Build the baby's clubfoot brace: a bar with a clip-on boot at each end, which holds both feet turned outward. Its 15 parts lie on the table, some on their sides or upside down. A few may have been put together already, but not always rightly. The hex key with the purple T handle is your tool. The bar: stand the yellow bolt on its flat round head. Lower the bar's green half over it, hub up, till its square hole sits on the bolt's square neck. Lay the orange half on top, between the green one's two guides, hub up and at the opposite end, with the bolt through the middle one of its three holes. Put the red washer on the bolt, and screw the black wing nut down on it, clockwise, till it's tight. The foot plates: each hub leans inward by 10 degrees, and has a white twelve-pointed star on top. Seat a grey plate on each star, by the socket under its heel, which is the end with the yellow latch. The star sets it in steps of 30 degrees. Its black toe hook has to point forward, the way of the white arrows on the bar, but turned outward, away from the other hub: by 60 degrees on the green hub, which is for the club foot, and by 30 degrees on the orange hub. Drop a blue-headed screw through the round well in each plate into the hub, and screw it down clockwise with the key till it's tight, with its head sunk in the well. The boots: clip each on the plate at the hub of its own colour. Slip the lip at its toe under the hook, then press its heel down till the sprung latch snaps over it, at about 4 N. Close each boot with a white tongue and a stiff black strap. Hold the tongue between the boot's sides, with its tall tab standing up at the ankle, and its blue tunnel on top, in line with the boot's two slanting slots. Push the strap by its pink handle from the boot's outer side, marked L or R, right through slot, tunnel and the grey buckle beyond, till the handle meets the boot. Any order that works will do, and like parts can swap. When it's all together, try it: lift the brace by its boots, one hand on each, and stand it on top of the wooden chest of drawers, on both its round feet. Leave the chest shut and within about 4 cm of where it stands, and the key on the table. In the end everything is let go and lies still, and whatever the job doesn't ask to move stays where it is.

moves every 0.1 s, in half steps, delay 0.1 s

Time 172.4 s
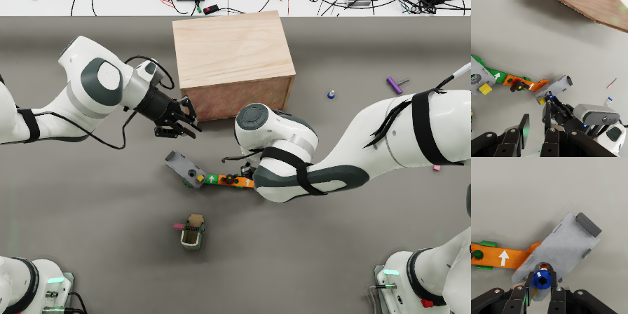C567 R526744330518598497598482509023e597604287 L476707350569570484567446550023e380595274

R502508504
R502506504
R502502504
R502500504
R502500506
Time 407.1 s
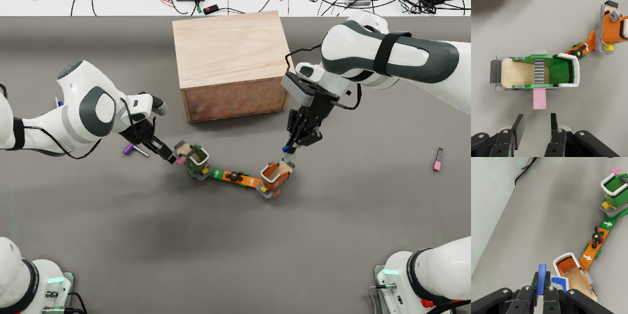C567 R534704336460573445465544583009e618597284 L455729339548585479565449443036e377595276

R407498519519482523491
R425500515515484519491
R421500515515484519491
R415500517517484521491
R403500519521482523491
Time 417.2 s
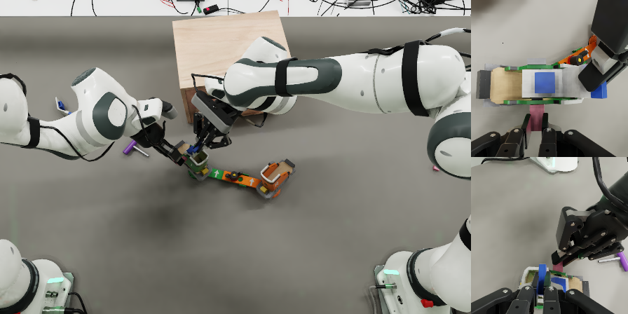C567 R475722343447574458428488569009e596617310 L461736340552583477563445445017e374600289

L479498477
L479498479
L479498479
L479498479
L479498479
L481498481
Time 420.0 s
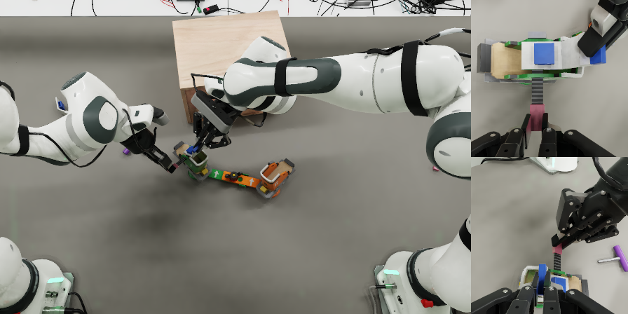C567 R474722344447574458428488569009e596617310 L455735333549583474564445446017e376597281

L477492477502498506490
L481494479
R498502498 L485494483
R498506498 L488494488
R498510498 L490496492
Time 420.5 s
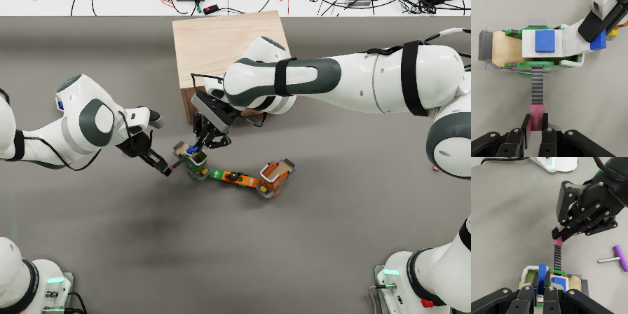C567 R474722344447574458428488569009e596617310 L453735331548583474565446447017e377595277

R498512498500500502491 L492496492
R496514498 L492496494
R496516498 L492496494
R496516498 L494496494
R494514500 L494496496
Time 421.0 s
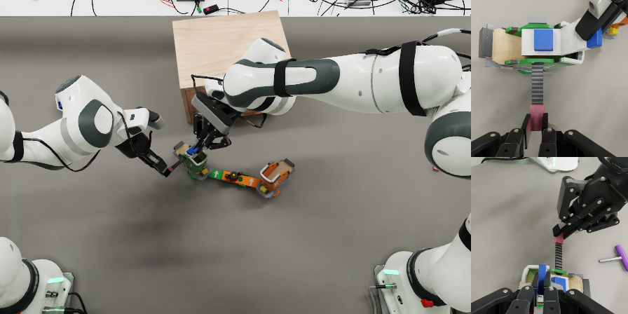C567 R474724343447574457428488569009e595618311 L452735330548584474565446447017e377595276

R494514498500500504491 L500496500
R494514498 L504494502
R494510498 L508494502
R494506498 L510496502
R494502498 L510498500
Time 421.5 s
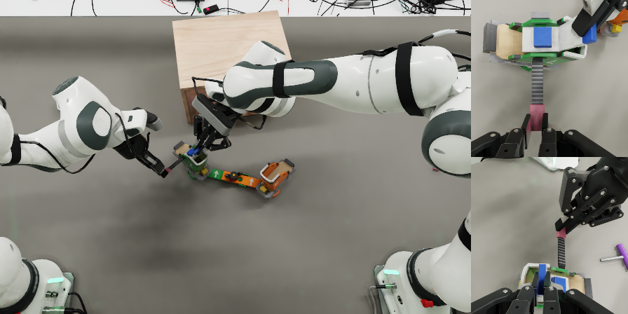C567 R474726343447573457428488569009e595619312 L450735330547585476566448446017e378594273

R494500498 L510498500
R494500498 L508498502
R496502498 L508498502
L508498502
L506500502
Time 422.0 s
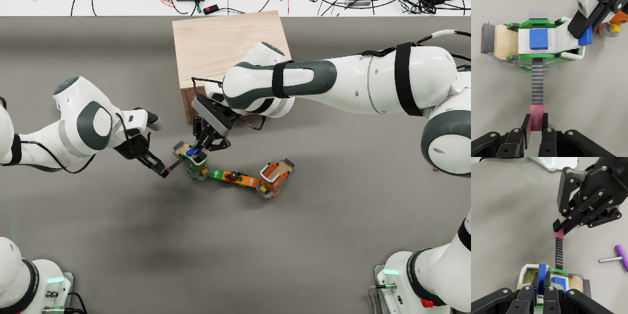C567 R474726343446573457428487569009e595619312 L451734330547585475566448446017e378594273

L504500502
L504502502
hold
hold
hold
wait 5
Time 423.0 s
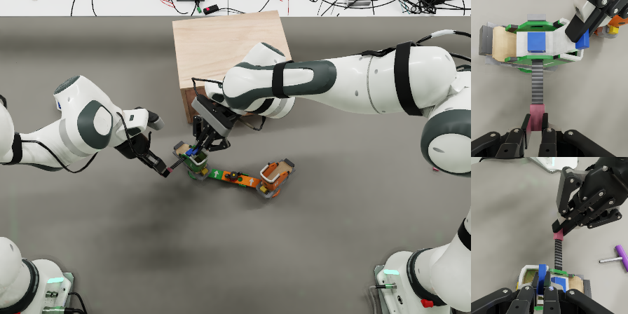C567 R473726343446573457428487569009e595619312 L452734330548584475566447447017e378595274

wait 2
L496500502
L496500502
L498500504
R502500498502502500491 L502500506500500502490
L504500508
L506502510
R504500496 L506504510
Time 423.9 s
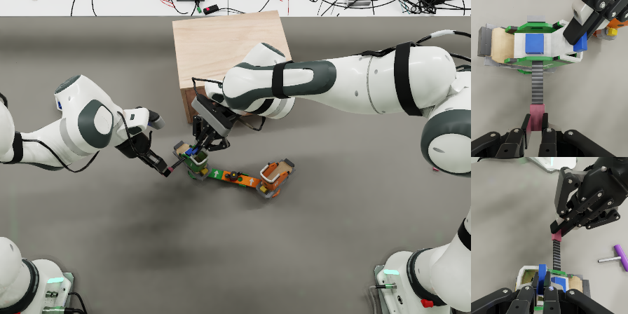C567 R473726344445573458429487569009e595619312 L452734330548584475566446447017e378595275

R504498496 L506504510
R504496498 L508504512
R504496498 L508502512
R504496498 L508502512
R504496498 L508502512
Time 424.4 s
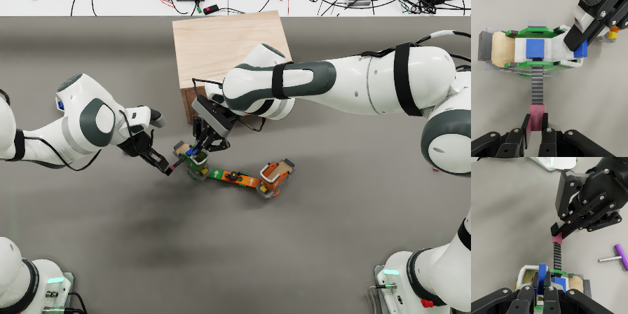C567 R473727344445573458429486569009e595619312 L454734332548584474566446448017e377595277

R502496496 L506502510
R502498496 L504502508
L504502506
L502502506
L500502504
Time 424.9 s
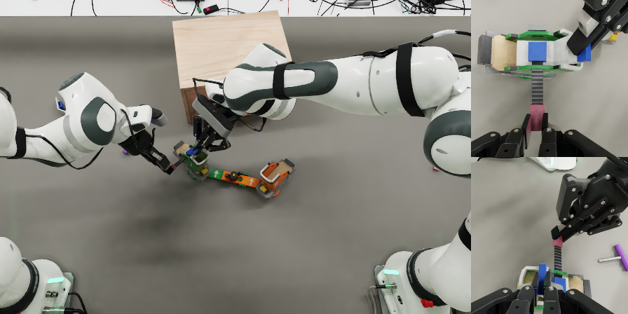C567 R474726343445573459429486569009e595618311 L454734332548584474566446448017e377596278

L500502504
hold
hold
hold
hold
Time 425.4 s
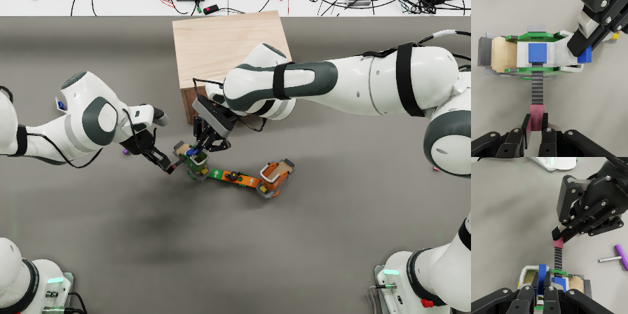C567 R474726343445573459429486569009e595618311 L454734333547584474566447447017e376596279

hold
L504500506
L508502510
L511502514
L515502517
L517502519
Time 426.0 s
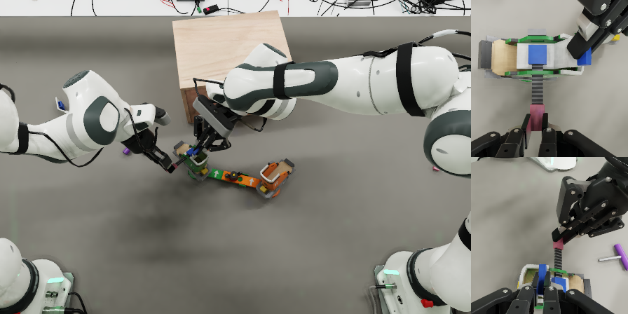C567 R474726343445573459429486569009e595618311 L456735334546585474566448446017e376596280

L515502519
L515502519500498496490
R496500496 L517502519
R496500496 L517500519
R496500496 L517500519
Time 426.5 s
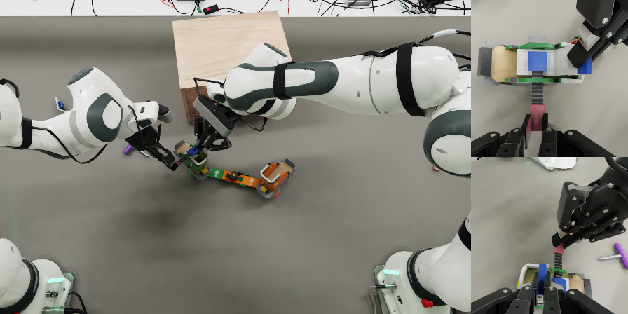C567 R474726344445573459429486569009e595618311 L457735336547584474566447447017e375597284

R496500496 L517500519
R496500496 L519500521
R496498496 L521500521
R494498494 L523500523
R494498494 L525500523
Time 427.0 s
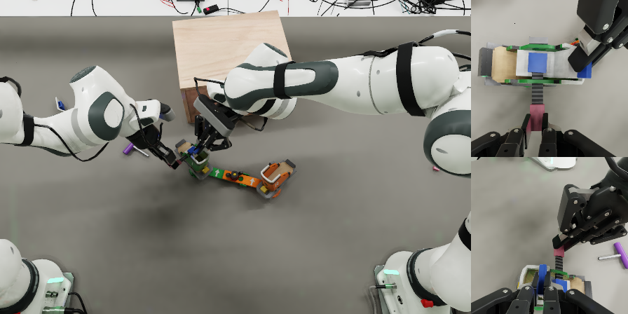C567 R475726344445573459429486570009e595618312 L458735337546585474566447446017e375598285

R494498494 L527500525
R494498492 L529500527502496496490
R494500492 L531500529502496496490
R492500490 L531500527502494496490
R492500490 L529500525502494494490
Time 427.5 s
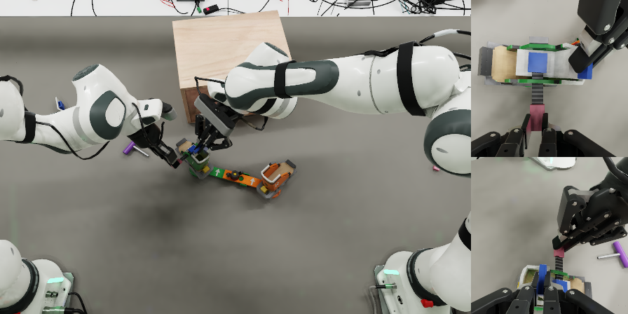C567 R475726345445573459430486570009e596618312 L458735338545585473566448446017e375598286

R492500488 L529500525502494494490
R490500488 L527500523502494494490
R490500488 L527500523502494494490
R492500488 L527500523502494494490
R492500488 L527500523502494494490
R492500488 L527500523502496494490
R492500488 L527498523502496494490
R492500488 L527498523502496494490
R492500488 L527498523502494494490
R492500488 L527498523502494494490
R492500488 L527498523502494494490
R492500490496500502491 L523498521502498496490
R494500490494500502491 L517498519500500498490
R496500492492502504491 L513496514500502498490
R496500494490502506491 L510496510498504498490
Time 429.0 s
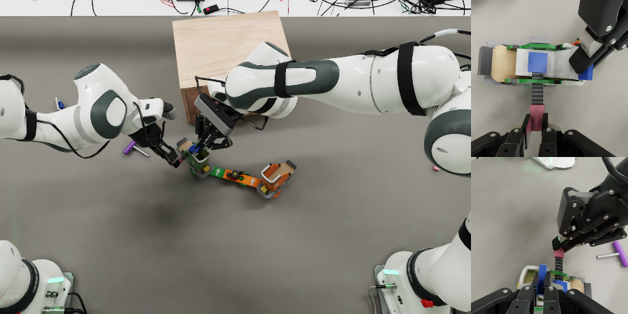C567 R475726345445573459430486570009e596618312 L458735338545585473566448445017e375599287

R498500496488504506491 L504496508498504500490
R498500496486504506491 L500496504496506500490
R500500498486504508491 L496494502496506500490
R502500500486502508491 L492494498494508502490
R502500500490502506514 L492494498496506502490
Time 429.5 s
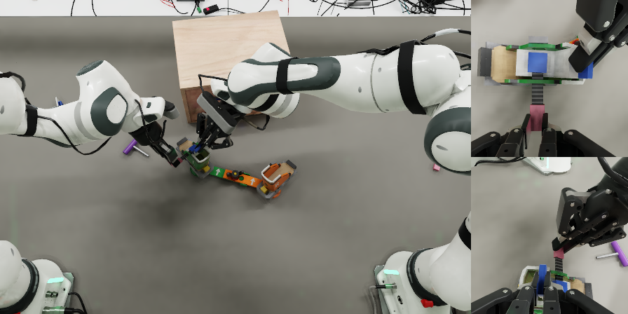C567 R475726345442569457432488572009e596619313 L458735338543585470564448443017e375599288

R502500500492500504508 L494496498
R502500502494500502508 L494496498
R502500508 L496496494
R501500516 L496496494
R502500514 L496496494
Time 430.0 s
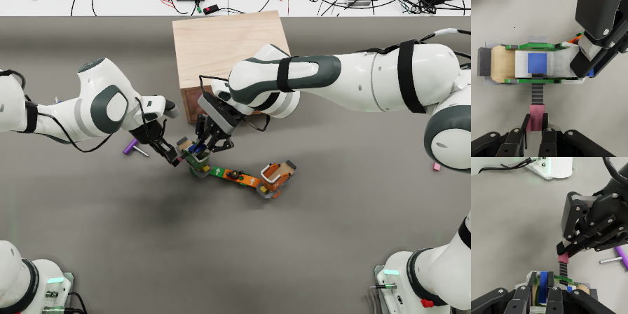C567 R475726343442568455432489572017e597619314 L458735339542585470564448443017e375600289

R502500514 L496498494
R500500510 L496496494
R498500508 L496498494
R496498504 L498498494
R494498502 L500498496
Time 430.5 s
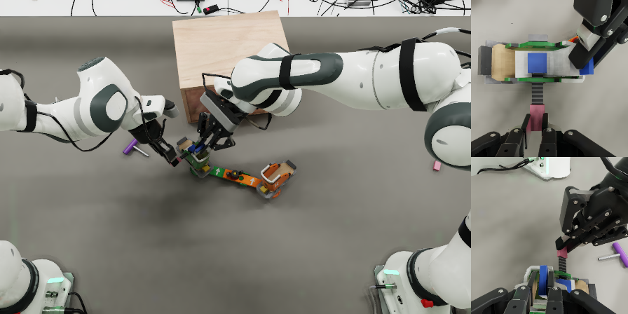C567 R476726345441567455433490573017e597620314 L457735339542585469564448443017e374600289

R496498500 L500498496
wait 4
L500498500
L500498502
L502498504500502498490
L502498506
L504500508
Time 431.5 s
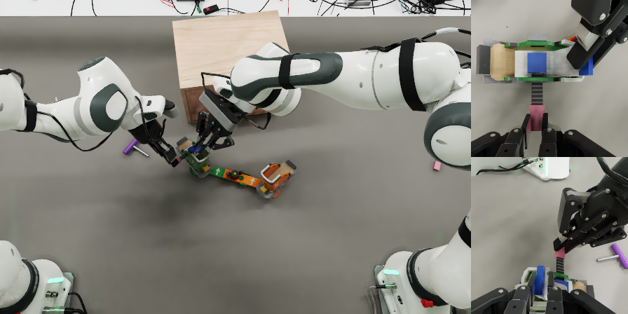C567 R475726345441567455433489573017e597620315 L457735338542585468563447443017e374600289

L506500510
L508502512
L510502512
L512504512
L513504514
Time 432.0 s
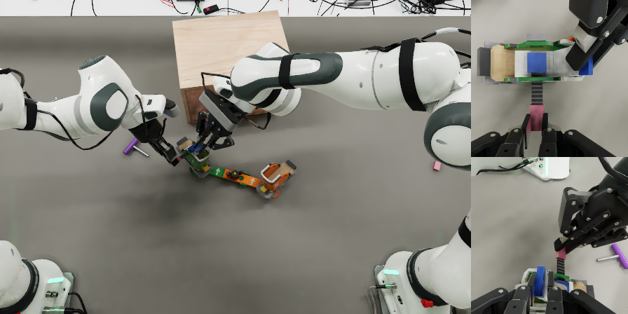C567 R475726345441567455432489573017e597620315 L457734339541585468563448442017e374600289

L515504517
L517504517
L517504517
L517504517
L517504515
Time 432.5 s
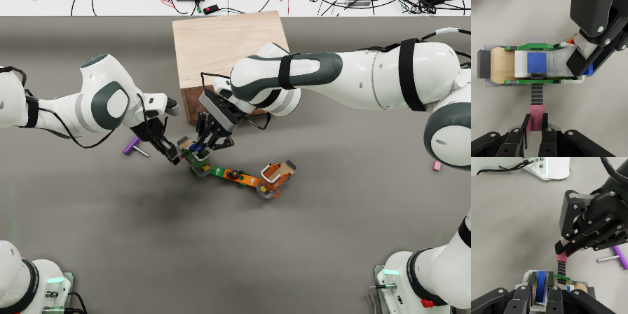C567 R475726345441567455432489573017e597620315 L458735340541585468563448442017e374600290

L516504513
L514504510
L514504508
L514504508
L512504508
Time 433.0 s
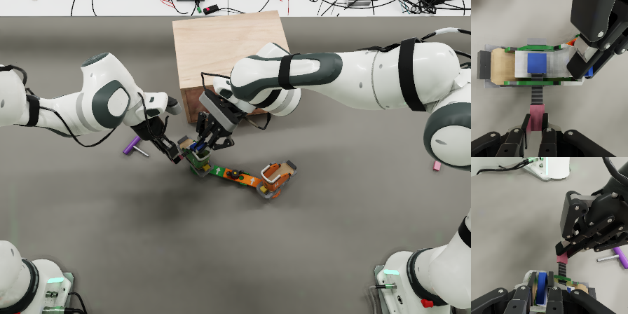C567 R475726345441567455432489573017e597620315 L459735341542585468563448442017e374601291

L510504506
L508504502
L504504500
hold
hold
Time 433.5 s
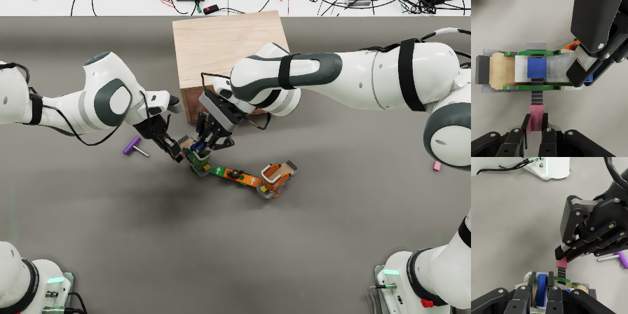C567 R475726345441567455432489573017e597620315 L460735342543584467562446443017e374602293

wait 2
L496502498
L496502498
L496502498
L496502498
L496502498
R508498508504502500500 L496502498
R517496515506504500500 L496500498
R525494521508506498500
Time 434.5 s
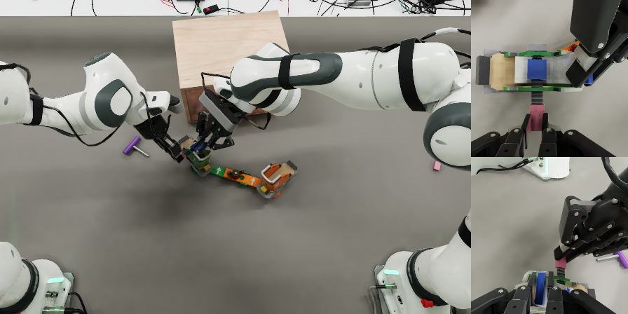C567 R475726346440567456433488573017e597620314 L460735342543585468562447443017e374602293

R533492521510506496500
R541490521510506494500
R547490520512506492500
R549494520514504489500
R549496522516502487500
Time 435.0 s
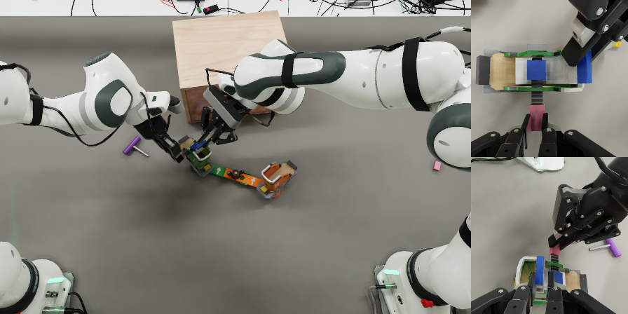C567 R479726351441571462435485574017e598618313 L460735342543585468562447443017e374602293

R543502524518498487500
R535508523518496489500
R525518521520492491500
R517524519520488493500
R509526516522484497484
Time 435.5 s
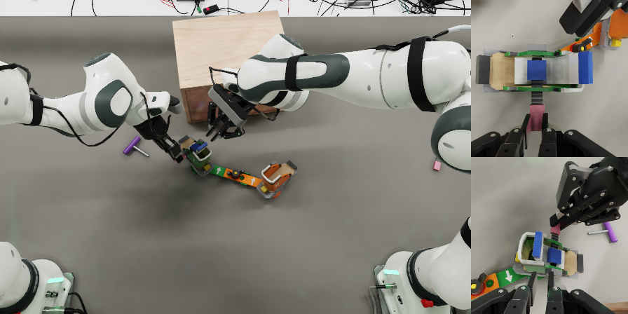C567 R484728357446578468430480569017e599617312 L460735342543585468562447443017e374602293

R501530518522480499484
R493534518520480501486
R485534517518480501500
R484528513512486500500
R482524513510488500500
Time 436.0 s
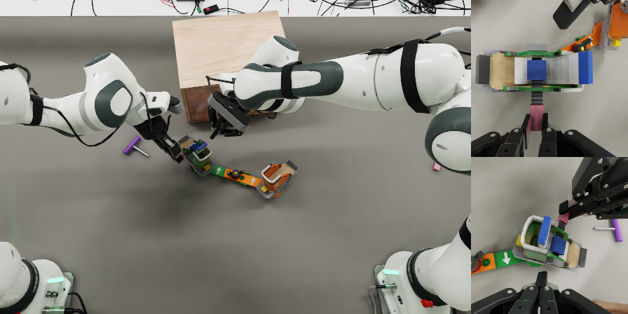C567 R484733359450582472422472556001e597618312 L460735342543585468562447443017e374602293

R484522511510490500498
R484520511510492500498
R484518509508492502498
R484516505506494502498
R486514504
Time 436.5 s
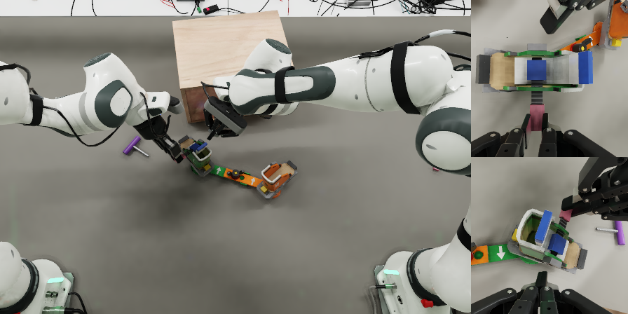C567 R482736360452583473419469550001e595621313 L460735342542585468563447443017e374602293

R486514502
R488510502
R490508504
R494506506
R496506506
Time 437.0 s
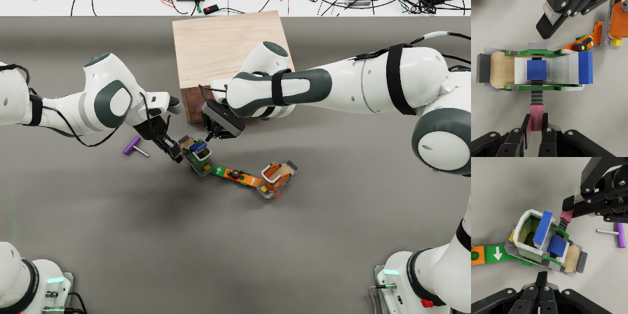C567 R480737359452583474419468549001e594622314 L460735342542585468563447443017e374602293

R496506506
R496506506
R496506504
R496504504
hold
hold
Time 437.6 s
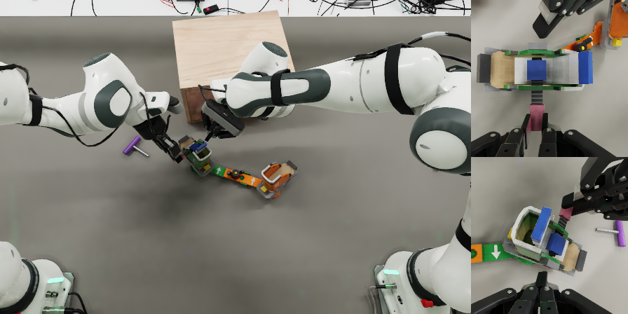C567 R480738360452584474419468549001e593622314 L460735342542585468563447443017e374602293

hold
hold
R500498496
R500498496
R500498496
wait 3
R500496498 L502500502502502498490
R498496496 L502500504
R496494494 L502502504502502496490
R496494494 L502502506502502496490
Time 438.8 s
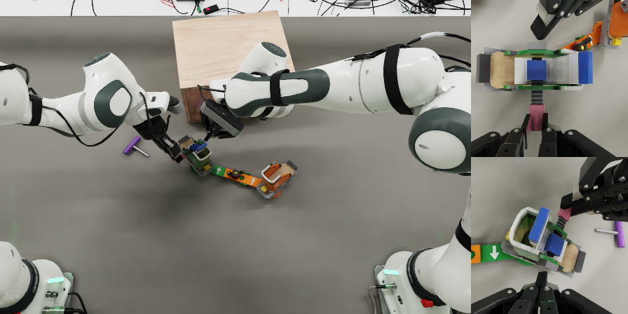C567 R479737360451583474419468549001e593623315 L460735342542585468562447442017e374601293

R498494496 L504502506
R500496498 L508502506
R500496500 L510504508
L510504508
R500496500 L512504510
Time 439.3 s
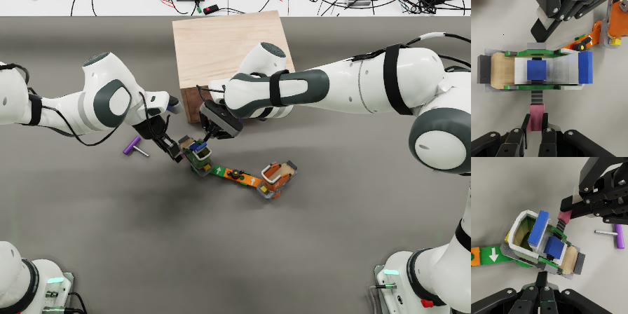C567 R479737359451583474419468549001e593622315 L460735342542585468561447441017e374601293

R500496500 L514504512
R500496498 L516504513
L517504515
L519506517
L521506517
L523506519
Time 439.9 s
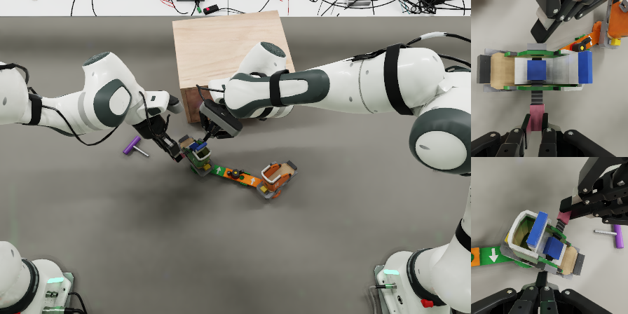C567 R479737359451583474419468549001e593622314 L460735342542585468561447441017e374602293

L525506521
L527508521
L529508521
L529508521
L527508519
